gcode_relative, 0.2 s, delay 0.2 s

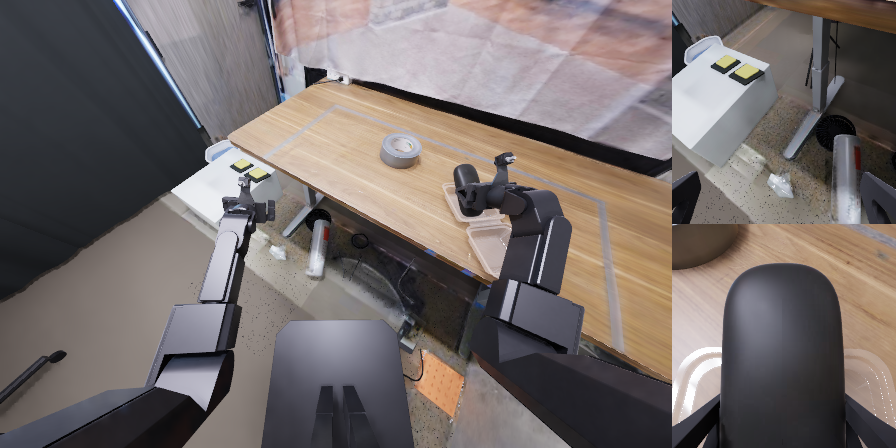R 600 -385 47, 78 11 -62, 13 -99 0, 64. L 615 285 -34, 85 10 -52, 3 -99 -15, 100. Base. Camera 223 26 471, 52 -2 -85, -1 -100 2

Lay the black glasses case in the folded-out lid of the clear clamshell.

T1 G91 G1 X0.0 Y0.0 Z0.0 A0.0 B0.0 C0.0 S78.9
T2 G91 G1 X0.0 Y0.0 Z0.0 A0.0 B0.0 C0.0 S99.3
